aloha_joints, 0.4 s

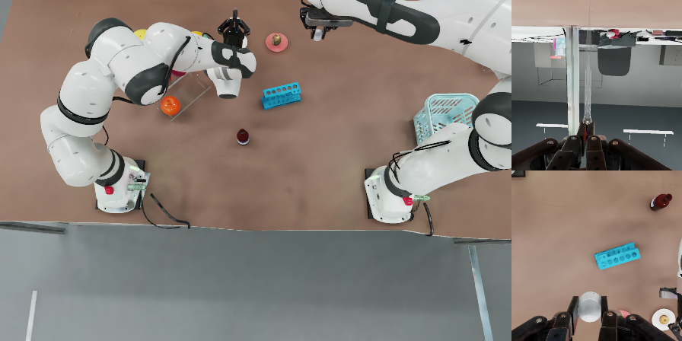R joints 42 -10 -1 -114 1 103 -139, 373 -184 395, 1 1 -100, -2 100 1, 28. L joints -61 41 12 -111 127 110 16, 630 97 178, 100 -2 7, 2 100 -3, 4. Camera -280 -21 1177, 26 1 -96, 4 -100 0
[-1.059, 0.721, 0.210, -1.930, 2.217, 1.926, 0.273, 0.05, 0.731, -0.179, -0.011, -1.986, 0.016, 1.805, -2.434, 0.31]

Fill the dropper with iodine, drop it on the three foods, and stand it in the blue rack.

[-1.059, 0.717, 0.210, -1.943, 2.184, 1.911, 0.278, 0.00, 0.731, -0.179, -0.011, -1.986, 0.016, 1.805, -2.434, 0.00]
